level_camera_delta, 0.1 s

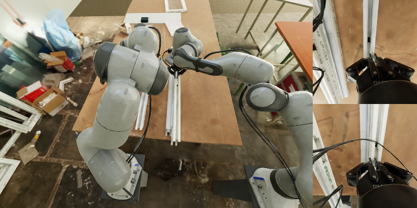R 113 719 677, 0 100 0, 100 0 -9, 13. L -106 713 730, 0 100 -1, -100 0 9, 13. Camera 838, -4 85 52, 100 4 0

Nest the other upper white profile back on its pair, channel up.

R502506499500500500488 L500500500500500500487
